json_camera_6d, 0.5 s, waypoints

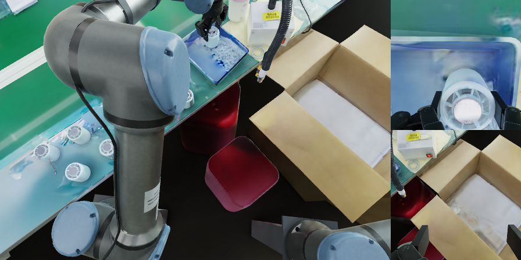R 422 -146 387, 11 -15 98, 99 8 -10, 87. L 64 -376 876, 6 34 94, 74 -64 19, 57. Camera 763, -6 -34 -94
{"right": {"position": [0.422, -0.146, 0.387], "rotation": [0.066, -0.985, -0.159, 0.991, 0.083, -0.101], "gripper": 0.087}, "left": {"position": [0.064, -0.376, 0.876], "rotation": [-0.667, -0.687, 0.288, 0.743, -0.643, 0.185], "gripper": 0.057}}

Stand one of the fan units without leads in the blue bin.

{"right": {"position": [0.422, -0.146, 0.387], "rotation": [0.066, -0.985, -0.159, 0.991, 0.083, -0.101], "gripper": 0.087}, "left": {"position": [0.064, -0.373, 0.882], "rotation": [-0.668, -0.686, 0.288, 0.742, -0.644, 0.185], "gripper": 0.016}}
